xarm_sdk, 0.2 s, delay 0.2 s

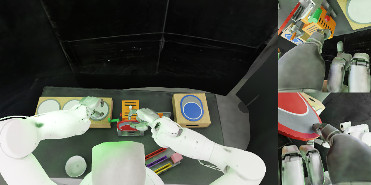R 395 -1 274, -4 71 -71, -100 -6 0, 4, tips -41 -88 192, -41 -98 191, -26 -78 97, -6 -80 91, 13 -87 80. L 466 151 238, 12 -21 -97, 98 19 8, 29, tips -45 78 195, -45 115 195, -25 78 97, -4 81 92, 15 85 82. Camera 48 -43 1220, 48 0 -88, 4 -100 2
right.set_servo_cartesian([395.1, -0.6, 273.8, -179.9, 45.1, -86.8])
right.set_gripper_position(35)
right.move_thumb(-41.0, -88.1, 192.3)
right.move_index(-40.6, -98.2, 191.3)
right.move_middle(-25.6, -77.5, 96.6)
right.move_ring(-5.6, -80.4, 90.5)
right.move_little(12.9, -86.5, 80.4)
left.set_servo_cartesian([466.4, 150.7, 237.8, 175.3, 13.1, 100.0])
left.set_gripper_position(258)
left.move_thumb(-45.2, 77.6, 194.8)
left.move_index(-44.8, 114.5, 195.0)
left.move_middle(-24.7, 78.4, 97.3)
left.move_ring(-3.8, 80.6, 92.5)
left.move_little(14.8, 85.5, 81.8)

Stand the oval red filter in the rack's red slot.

right.set_servo_cartesian([392.4, -2.6, 274.3, -180.3, 44.8, -86.7])
right.set_gripper_position(0)
right.move_thumb(-41.2, -87.8, 192.5)
right.move_index(-40.6, -98.3, 191.4)
left.set_servo_cartesian([466.3, 150.7, 237.8, 175.2, 13.1, 100.1])
left.set_gripper_position(279)
left.move_thumb(-45.1, 77.7, 194.8)
left.move_index(-44.7, 114.1, 194.9)
